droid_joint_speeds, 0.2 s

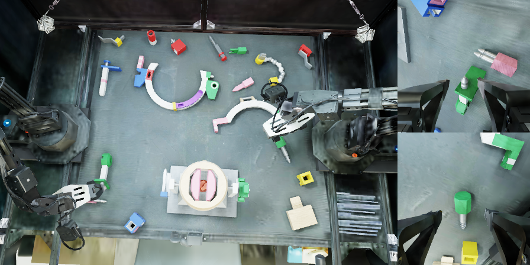R joints -11 -16 52 6 56 50, 12 -265 68, -9 -4 -100, 45 -89 0, 56. L joints -73 -7 49 34 57 -19, -182 302 69, 20 -43 -88, -20 86 -47, 39. Camera -254 -10 1008, 27 1 -96, 4 -100 0

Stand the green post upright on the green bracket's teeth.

[0.00, 0.00, 0.00, 0.00, 0.00, 0.00, 0.05, 0.03, 0.04, 0.03, 0.03, -0.07, -0.03, 0.33]
